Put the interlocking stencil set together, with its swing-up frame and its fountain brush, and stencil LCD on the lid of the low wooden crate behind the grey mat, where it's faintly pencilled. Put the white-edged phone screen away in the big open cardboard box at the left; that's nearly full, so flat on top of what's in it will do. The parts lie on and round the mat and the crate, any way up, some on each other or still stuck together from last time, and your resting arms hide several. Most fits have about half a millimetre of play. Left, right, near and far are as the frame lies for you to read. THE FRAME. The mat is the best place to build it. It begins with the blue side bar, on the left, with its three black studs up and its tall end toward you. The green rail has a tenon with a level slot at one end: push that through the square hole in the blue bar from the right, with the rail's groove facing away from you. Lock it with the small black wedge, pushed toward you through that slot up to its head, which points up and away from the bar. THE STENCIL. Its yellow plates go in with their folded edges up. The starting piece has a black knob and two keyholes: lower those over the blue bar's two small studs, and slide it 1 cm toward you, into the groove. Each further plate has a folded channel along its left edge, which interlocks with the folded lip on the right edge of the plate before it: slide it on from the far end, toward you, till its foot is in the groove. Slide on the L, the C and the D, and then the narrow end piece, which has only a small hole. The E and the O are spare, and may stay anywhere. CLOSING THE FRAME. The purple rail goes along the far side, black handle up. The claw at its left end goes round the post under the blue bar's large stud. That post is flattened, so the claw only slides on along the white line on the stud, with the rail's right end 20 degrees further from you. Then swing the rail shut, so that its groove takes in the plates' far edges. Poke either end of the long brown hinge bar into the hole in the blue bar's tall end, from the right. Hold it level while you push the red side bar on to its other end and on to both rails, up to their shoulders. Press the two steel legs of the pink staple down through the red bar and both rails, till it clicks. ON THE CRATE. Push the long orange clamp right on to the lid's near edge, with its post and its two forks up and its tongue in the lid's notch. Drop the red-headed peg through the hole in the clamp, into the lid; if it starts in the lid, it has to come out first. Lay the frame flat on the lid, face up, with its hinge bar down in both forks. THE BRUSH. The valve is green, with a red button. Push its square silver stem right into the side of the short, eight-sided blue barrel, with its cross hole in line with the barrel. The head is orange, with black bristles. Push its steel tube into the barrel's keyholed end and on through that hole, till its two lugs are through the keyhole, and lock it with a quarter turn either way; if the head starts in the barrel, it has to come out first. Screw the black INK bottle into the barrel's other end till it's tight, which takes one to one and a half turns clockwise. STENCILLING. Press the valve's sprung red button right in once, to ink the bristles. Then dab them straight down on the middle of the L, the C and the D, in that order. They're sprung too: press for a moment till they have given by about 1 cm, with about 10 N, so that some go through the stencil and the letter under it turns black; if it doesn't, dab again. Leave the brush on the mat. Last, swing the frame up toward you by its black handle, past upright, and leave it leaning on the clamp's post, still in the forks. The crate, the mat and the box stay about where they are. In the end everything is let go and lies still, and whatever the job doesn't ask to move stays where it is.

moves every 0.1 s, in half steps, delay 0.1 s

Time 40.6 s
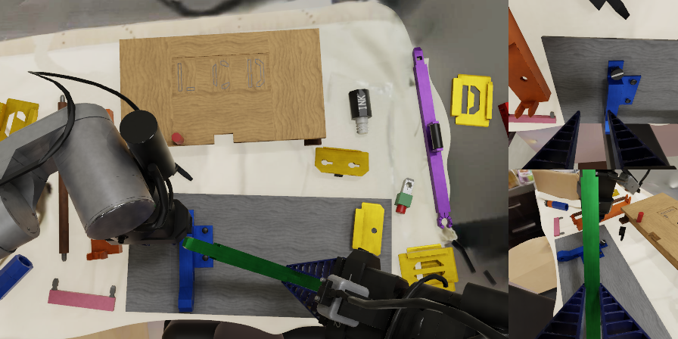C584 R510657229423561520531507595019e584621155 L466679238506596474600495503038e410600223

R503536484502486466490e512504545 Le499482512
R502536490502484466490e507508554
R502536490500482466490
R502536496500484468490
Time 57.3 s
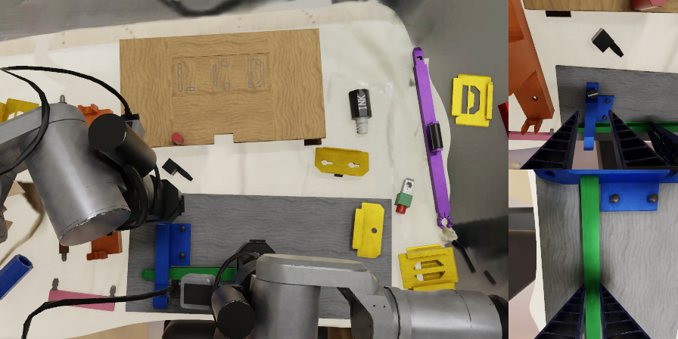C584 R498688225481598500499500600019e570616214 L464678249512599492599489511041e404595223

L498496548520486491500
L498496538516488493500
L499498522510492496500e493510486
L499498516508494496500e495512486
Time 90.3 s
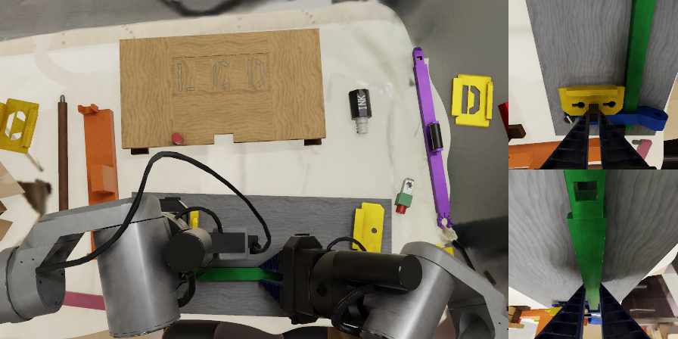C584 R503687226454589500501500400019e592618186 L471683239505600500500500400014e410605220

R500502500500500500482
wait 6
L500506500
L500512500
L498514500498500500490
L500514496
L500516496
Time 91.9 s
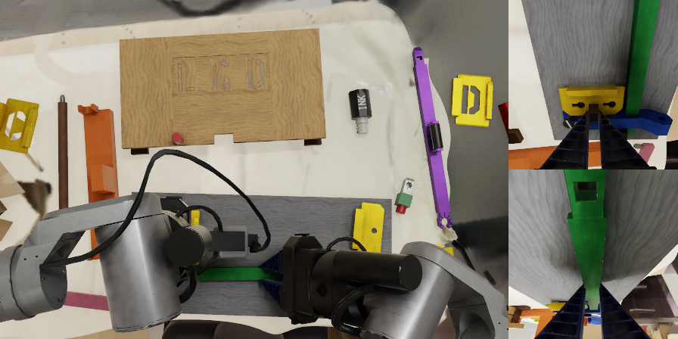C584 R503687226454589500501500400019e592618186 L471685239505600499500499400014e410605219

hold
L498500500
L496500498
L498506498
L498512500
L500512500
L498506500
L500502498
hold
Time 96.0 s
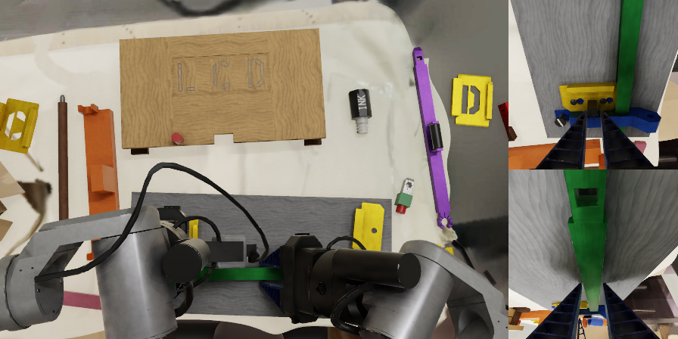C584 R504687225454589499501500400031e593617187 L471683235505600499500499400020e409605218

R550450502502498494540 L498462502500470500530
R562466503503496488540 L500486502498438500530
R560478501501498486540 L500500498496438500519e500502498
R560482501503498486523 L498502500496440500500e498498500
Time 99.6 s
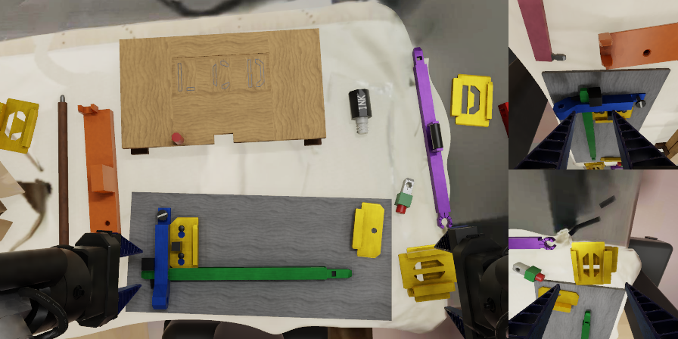C584 R570670226503600501513501401088e617583183 L456680228529596501501499600049e386604183

L488502493498496496500
L492502498
L498500496
hold
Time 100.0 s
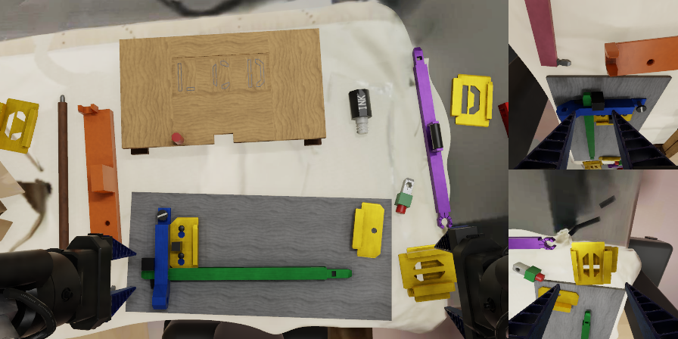C584 R570670226503600501513501401088e617583183 L455680227531595501499499600049e385603181

hold
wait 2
R500518502498498500500 L504516500
R498534502 L508528502
R498534500 L510526498
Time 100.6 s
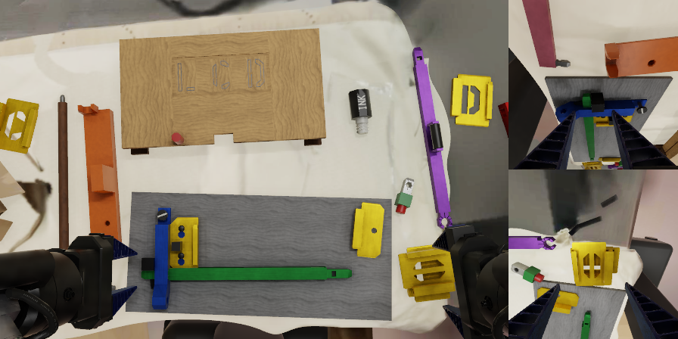C584 R570674227504600501514500401088e617585183 L456683227531595501499500600049e386604181

R500528500 L508518502
R502524502 L508516502
R502522500 L506516502498502500500
R500520498 L504514500
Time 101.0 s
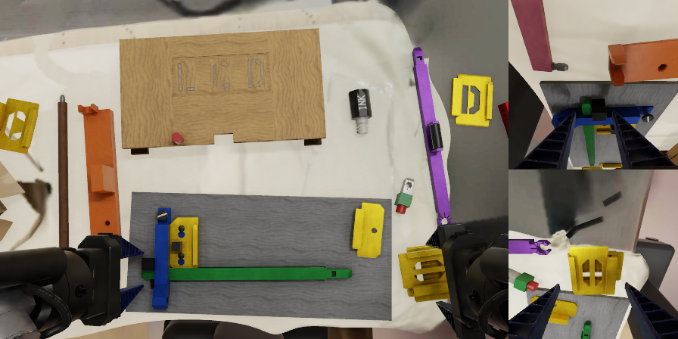C584 R570678227504600501514500401088e615588183 L457686227531595501499500600049e387606181

R500518498 L504512500
R500516498 L506510500
R502514500 L506510500
R502514498 L504512502
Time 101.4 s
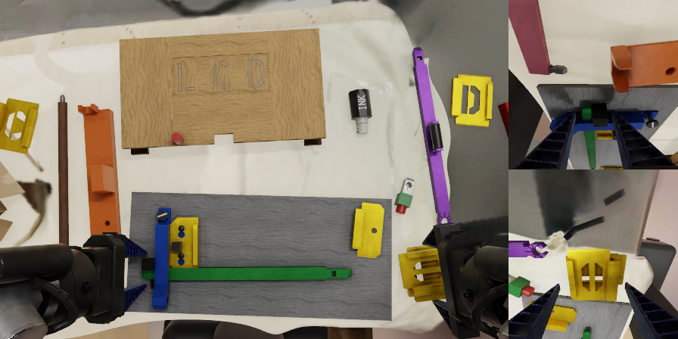C584 R570681227504600501514500401088e615590183 L458688227531595500499501600049e388608181

R502510498498500498460 L502508502500500500460
R500506498498500500460 L502502502500500500460
R500502502500502500460 L502500502502500500464
R500502500500502500460 L502500502502500500468
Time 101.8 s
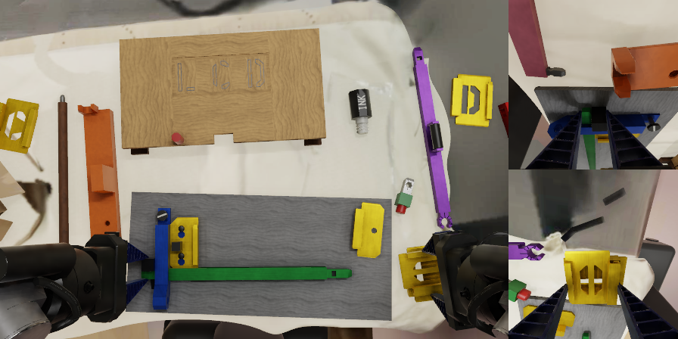C584 R570682227504600500514499401067e614591183 L458689227531595500499501600033e389608181

R500502500500500500460 L502500500500500500468
R500502500500500500460 L502500500500500500468
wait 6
R502472500
R502442500
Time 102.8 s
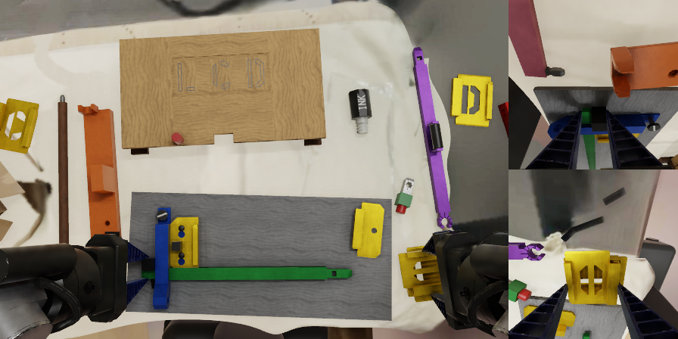C584 R570681227504600500514499401067e615590183 L458690227530595500499500600033e389608181

R529452511504512500490
R555476521506526500490
R547492512502520498490
R545502512502520500490
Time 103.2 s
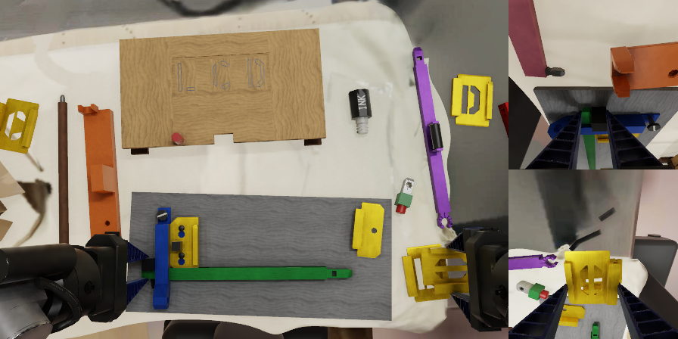C584 R576674229504600501504501400067e618582181 L458690227530595500499500600033e389609181

R557510517504528502490
R555508513504522498490
R551508512502522500490
R561510517504528502490
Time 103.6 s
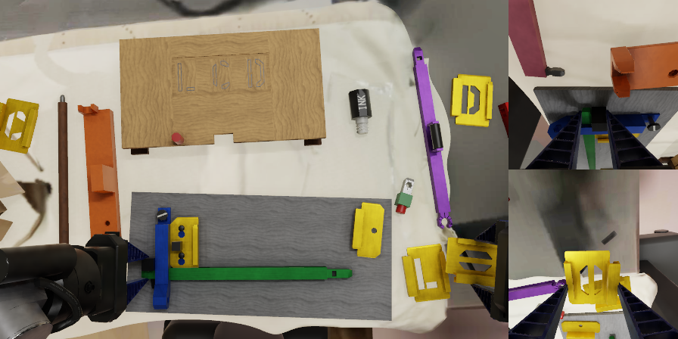C584 R586675232503600503488503401067e619579177 L458690227530595500499500600033e389609181

R555508515504524500490
R549508512502522500490e499504484
R551508516502524502490e499508486
R551508514504524502490
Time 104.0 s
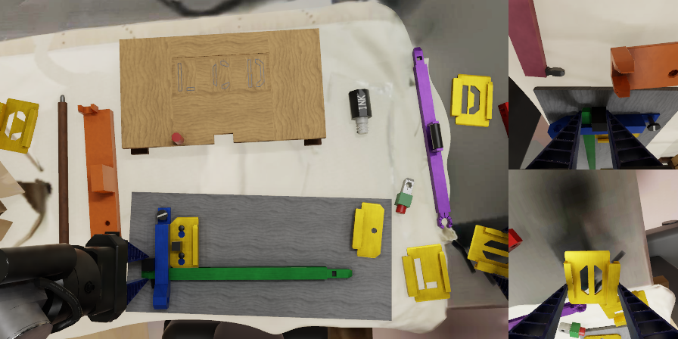C584 R598677235503600505469505405067e619578175 L458690227530595500499500600033e389609181

R536516510504516500490
R522524503500510500490
R512524503500506502490
R510518504
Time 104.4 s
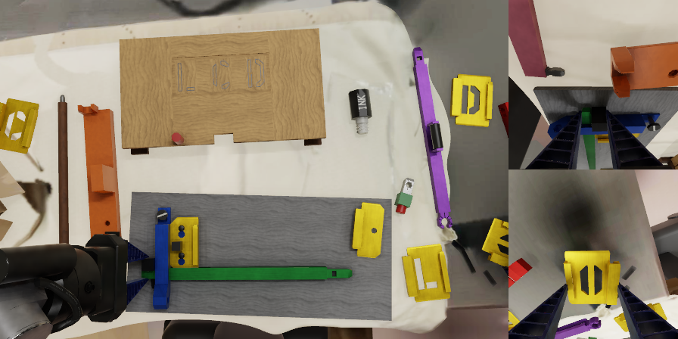C584 R603681236503600506462506408067e619580174 L458690227530595500499500600033e389609181

R508516502500504500490
R506510504
R504510502
R502512500
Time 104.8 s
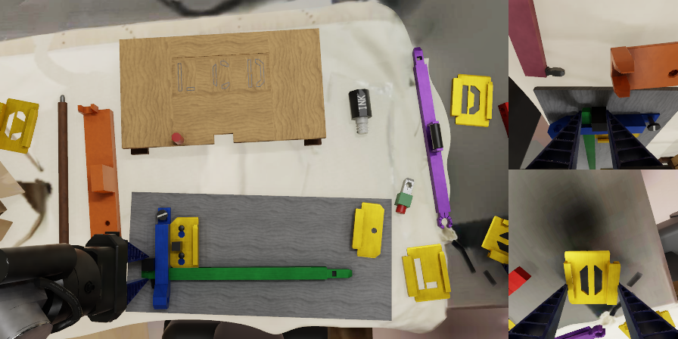C584 R605684237503600506460507409067e618582174 L458690227530595500499500600033e389609181

R500516500
R500512502
R500506502
hold
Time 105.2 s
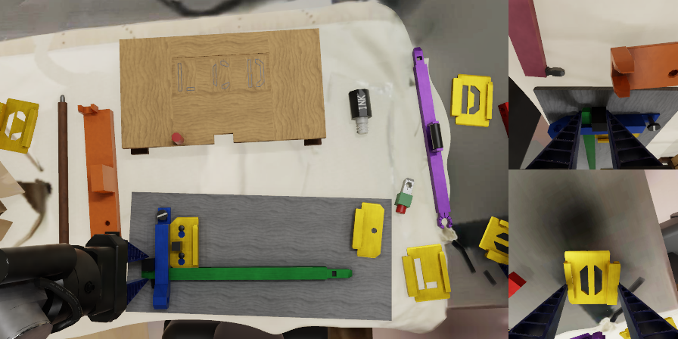C584 R605686237503600506460506409067e618584174 L458690227530595500499500600033e389609181

hold
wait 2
R500500502502500500514
R500500500502500500510
R500500498500500500507
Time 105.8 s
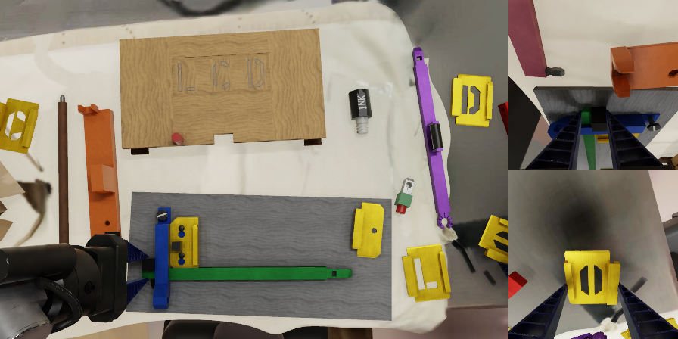C584 R605686237503600507460507409072e618584174 L458690227530595500499500600033e389609181

hold
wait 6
R500484498
R498470498
R498454498
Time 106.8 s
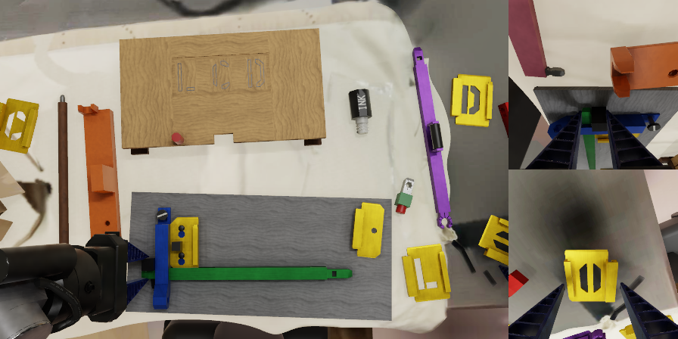C584 R605684237503600507460507409076e618582174 L458690227530595500499500600033e389609181

R498444496
R500464498498456496513
R498490498498412494513
R498502500496400494508
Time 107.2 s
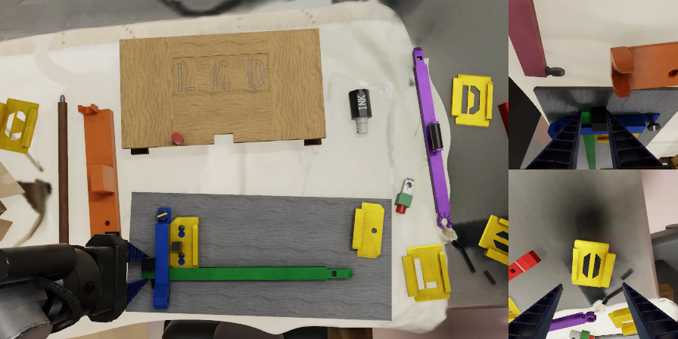C584 R604676236502600507493507401088e620575175 L458690227530595500499500600033e389609181

R502502502496400494500
R502500502496400494500
R502500500498400494500
R500500500498400494500
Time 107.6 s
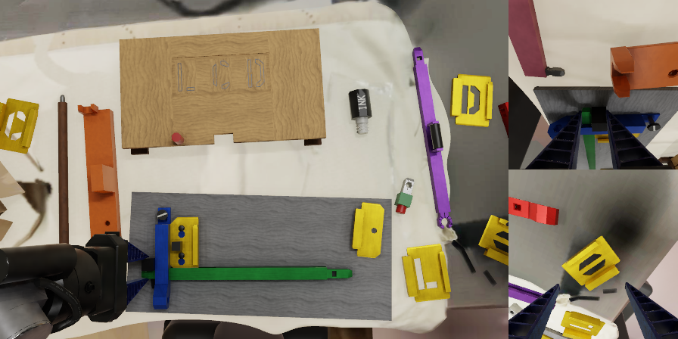C584 R605676236502600507557504418089e620574178 L458690227530595500499500600033e389609181

R500500500496400494500
R473498489496430496500e498508504
R445496477496462498500
R441498475498476500500
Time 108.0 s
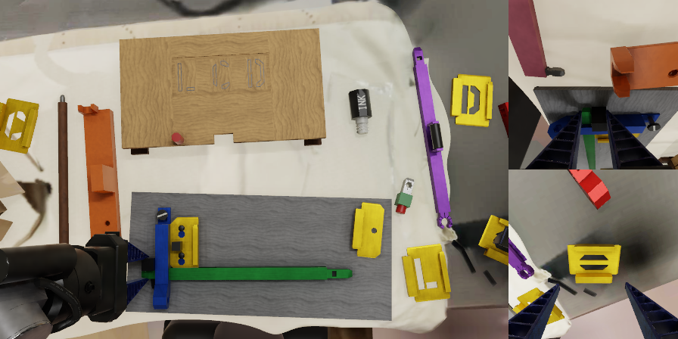C584 R602676235503600506594499465089e620574181 L458690227530595500499500600033e389609181

R443498477498476500500
R437496471496472500500
R443496477496476500500
R443496477496476500500
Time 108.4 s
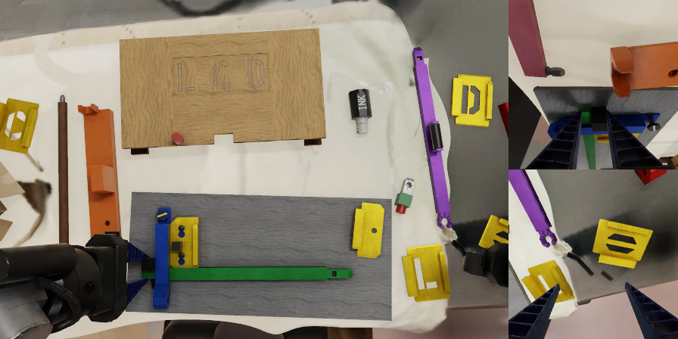C584 R590675229503600504598498483089e619576181 L458690227530595500499500600033e389609181

R441496475496474500500
R445498477498476500500
R469498488500486500500
R473498489498490502500
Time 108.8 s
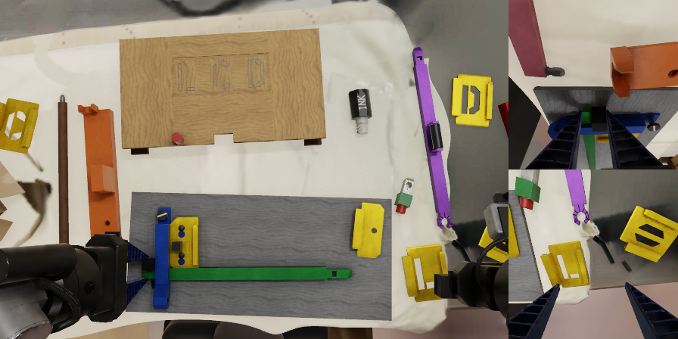C584 R580674225503600502600497499089e618580183 L458690227530595500499500600033e389609181

R475498489498488500500
R472500491498488500500
R476500493498490500500
R480498493500492500500
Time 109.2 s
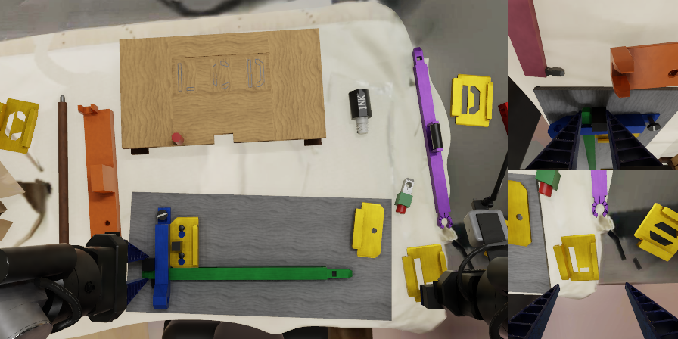C584 R575674223503600501600497507089e617583184 L458690227530595500499500600033e389609181

R484498493500492502500
R484500493500494502500
R484500495500494500500
R484500493498494500500
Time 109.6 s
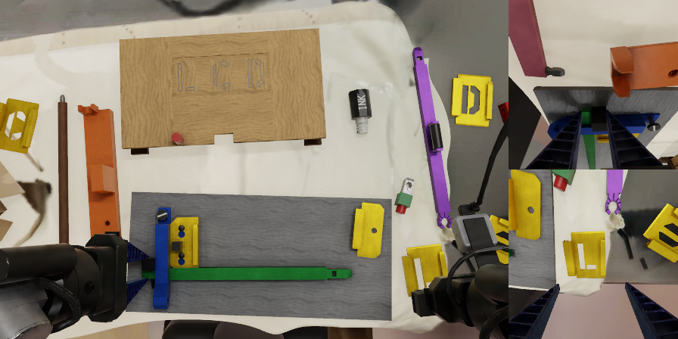C584 R572674221503600501599497511089e617584185 L458690227530595500499500600033e389609181

R488500497
R494500500
hold
hold
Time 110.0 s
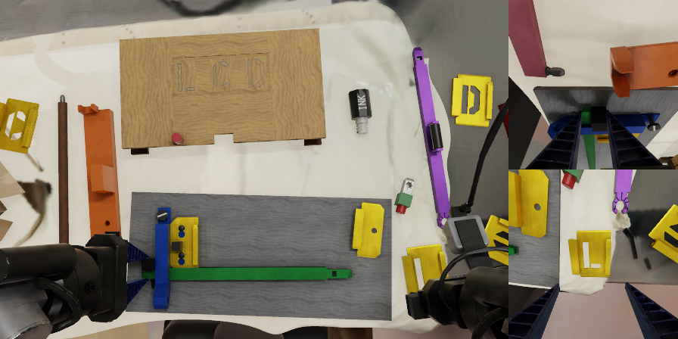C584 R571674221503600501599497513089e616586186 L458690227530595500499500600033e389609181

hold
R498520498
R496536498500498498500
R498534498
R500526498
R502524502
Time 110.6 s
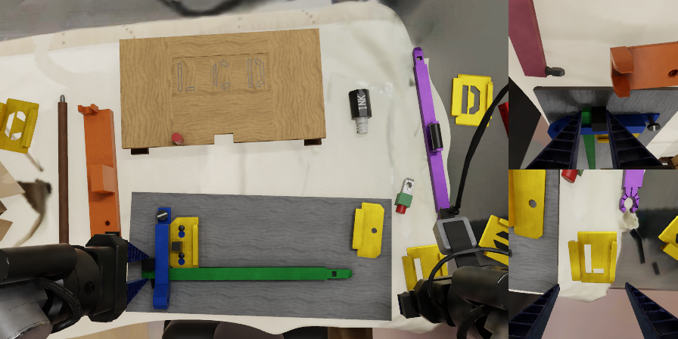C584 R570680221504600501599496514089e614590186 L458690227530595500499500600033e389609181

R502522500
R502518498
R502516500
R500516500
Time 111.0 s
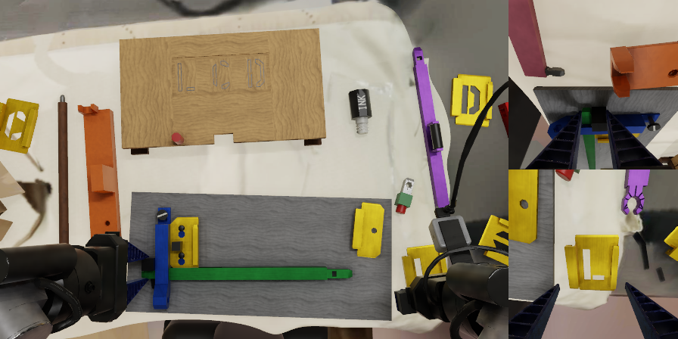C584 R570683221503600501599496514089e613592185 L458690227530595500499500600033e389609181

R502516500
R502514498
R502508498500500498460
R500504500500500498460
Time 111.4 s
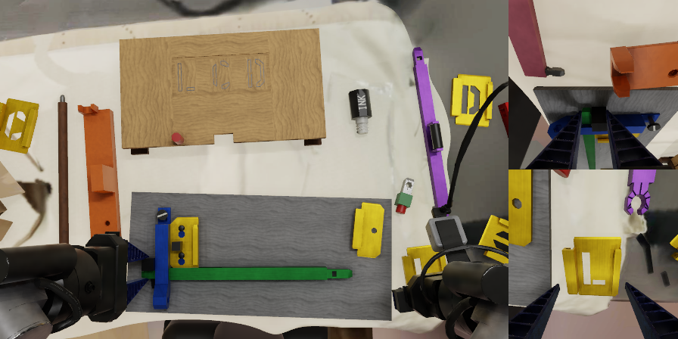C584 R570686221504600501599496514082e613593185 L458690227530595500499500600033e389609181

R500502500500502500460
R500502500500502500460
R502502500500500500460
R502500500500500500460
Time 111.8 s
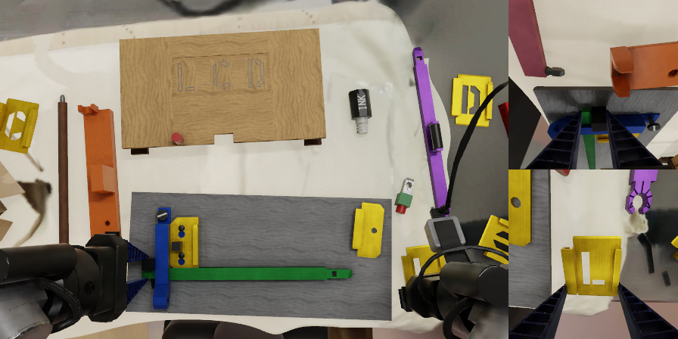C584 R570686221504600501599496514067e613593185 L458690227530595500499500600033e389609181

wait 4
R500470500
R500440500
R471450517
R443474527502500502490
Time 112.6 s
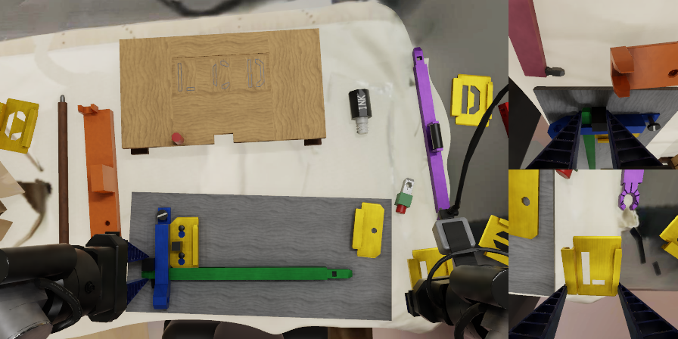C584 R570679221505600500599496513067e613591187 L458690227530595500499500600033e389609181

R433484525
R437492523500502502490
R433498525
R431500527502502502490
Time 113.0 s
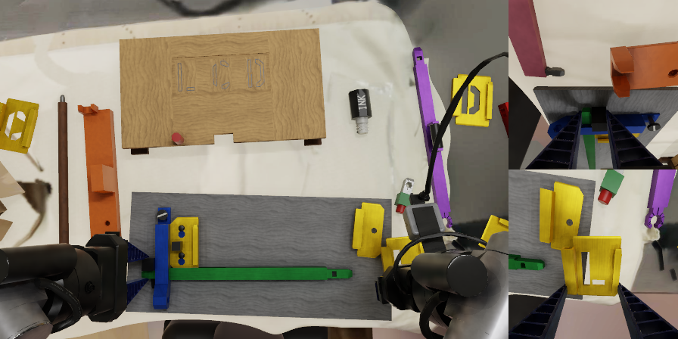C584 R555677226503600500599497512067e606598196 L458690227530595500499500600033e389609181

R461500516e480500541
R461500516e480494547
R447502523500502498490
R429500527
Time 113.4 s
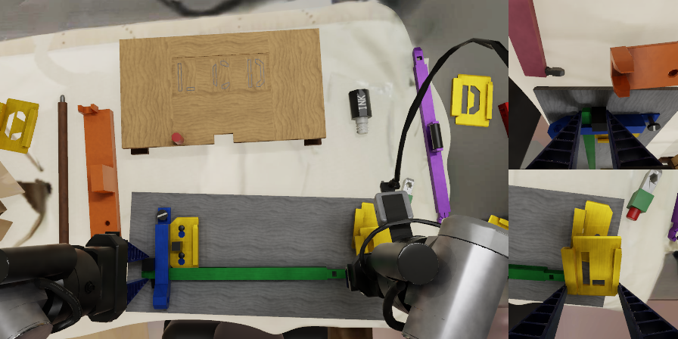C584 R546677229502600500599498510067e601601203 L458690227530595500499500600033e389609181

R461500516
R461500516500500502490e476490541
R447502521e463488552
R432500531502502500490
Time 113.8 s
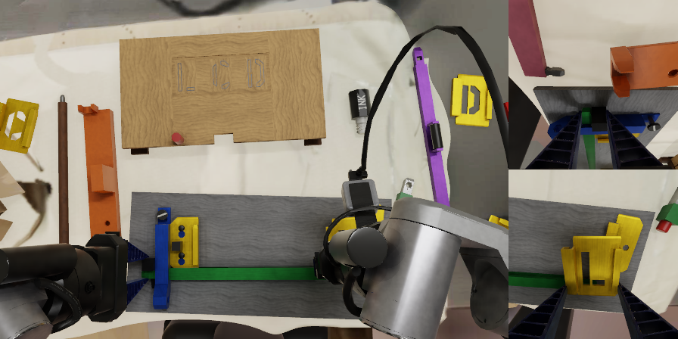C584 R536678233501600500600499509067e592604211 L458690227530595500499500600033e389609181

R457500516
R461500516
R447502521500502500490e456490540
R431500525e446484547
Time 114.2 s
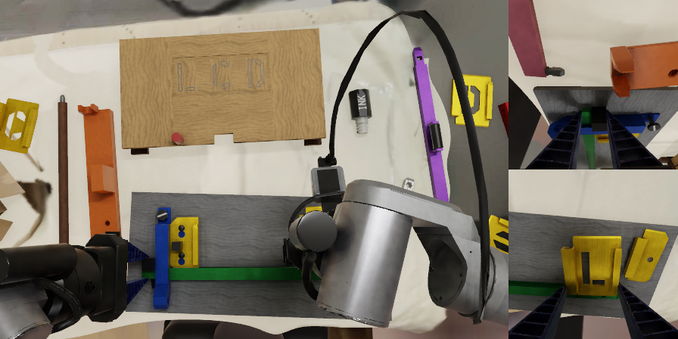C584 R525678237501600500600499507067e583605218 L458690227530595500499500600033e389609181

R463498518
R459500516500500502490
R445502521
R429500525500502502490e436490533
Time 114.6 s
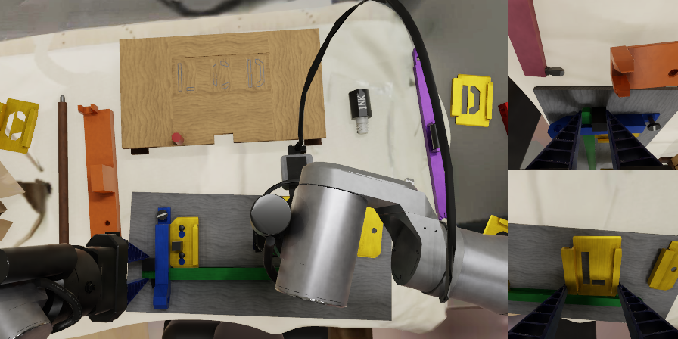C584 R515678241500600500600500506067e575603225 L458690227530595500499500600033e389609181

R461500516e465482524
R463500518
R445502521500502500490
R427500525500502502490
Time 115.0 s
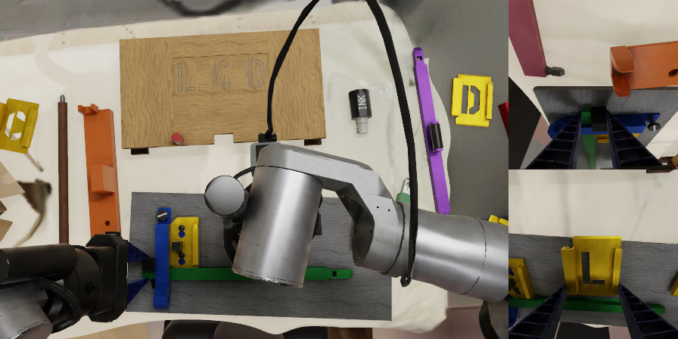C584 R504679245500600499600500505067e565602229 L458690227530595500499500600033e389609181

R461498516
R463498516502502502490
R453500520e453482514
R445498519e445478513
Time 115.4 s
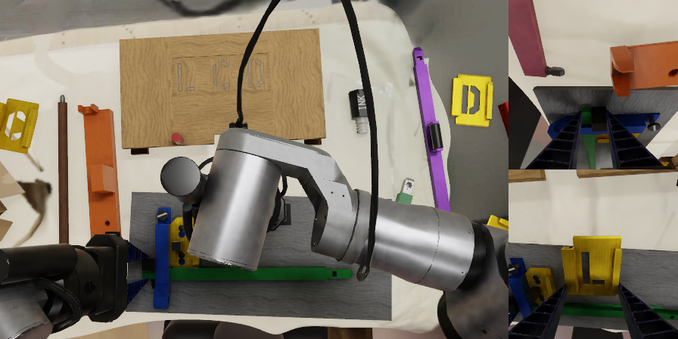C584 R494679248498600499600502503067e555601231 L458690227530595500499500600033e389609181

R461500520500502498490
R475500511
R486508505
R490516504
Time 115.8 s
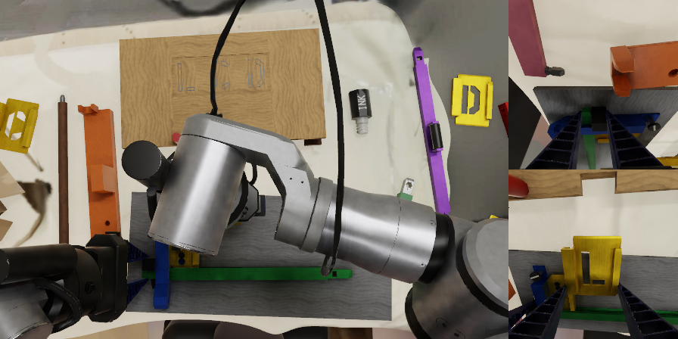C584 R487680251499600499600501502067e546599233 L458690227530595500499500600033e389609181

R492518502
R494516502
R494514502e496492504
R494512502e496490506
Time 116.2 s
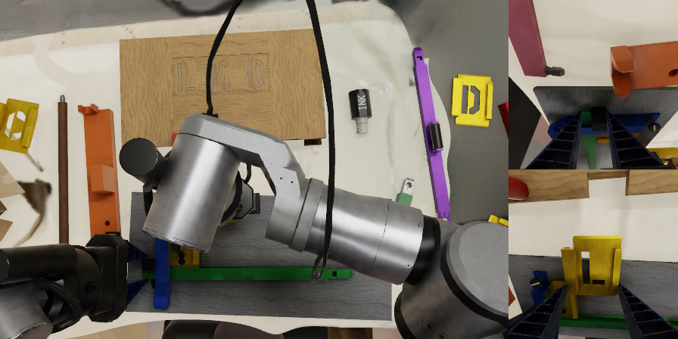C584 R485683252498600499600502502067e544599232 L458690227530595500499500600033e389609181

R498510504
R496510502
R496506500
hold
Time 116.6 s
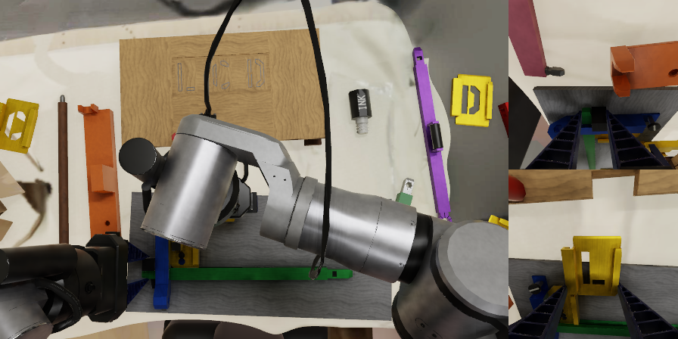C584 R484685252498600499600502502067e542598232 L458690227530595500499500600033e389609181

hold
hold
R498504498
R496510498502500502490
R498510498
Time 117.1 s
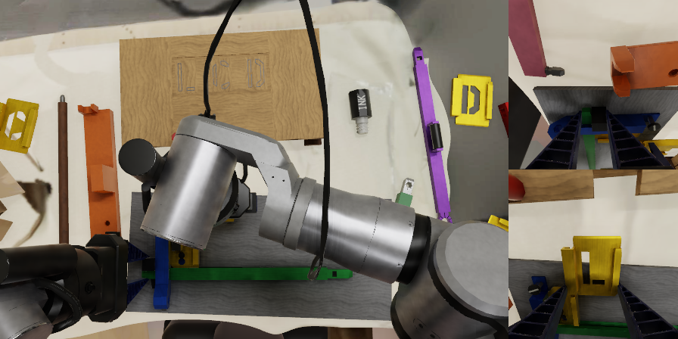C584 R484686252498600500600502502067e542599232 L458690227530595500499500600033e389609181

R498506492
R496502490
R496500490
R499500486e500490506
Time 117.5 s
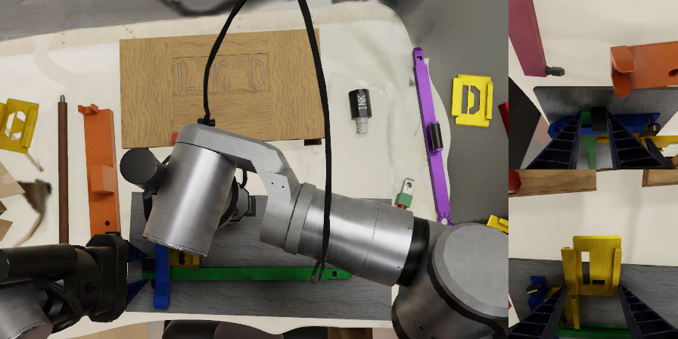C584 R484687251498600500600502502067e542599232 L458690227530595500499500600033e389609181

R499500484e502490506
R501500486
R501500486
R501500484
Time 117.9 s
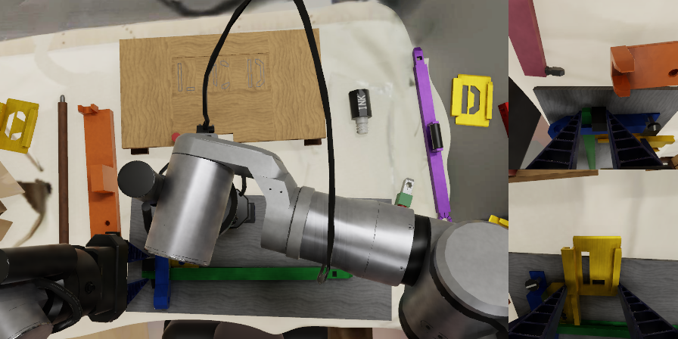C584 R483687249498600501600502502067e543599232 L458690227530595500499500600033e389609181

R499500484
R499500484
R501500484
R501500484
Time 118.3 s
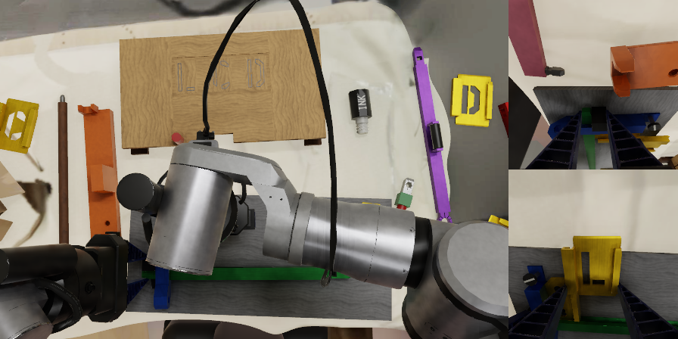C584 R483687246498600501600502502067e544599232 L458690227530595500499500600033e389609181

R499500484e500492506
R499500482e500490506
R501500484
R499500484
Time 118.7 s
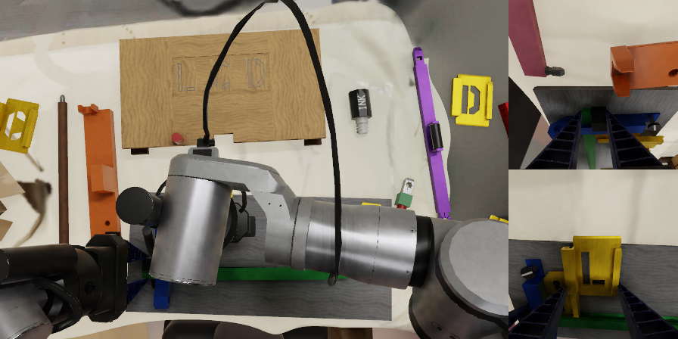C584 R484687244498600501600502502067e545598233 L458690227530595500499500600033e389609181

R499500484
R499500484
R500500500
R500500500
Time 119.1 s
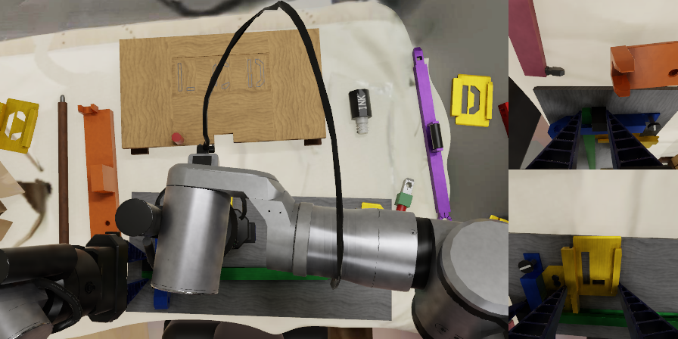C584 R484687242498600501600502502067e545598233 L458690227530595500499500600033e389609181

hold
hold
hold
R500500494
R501500488
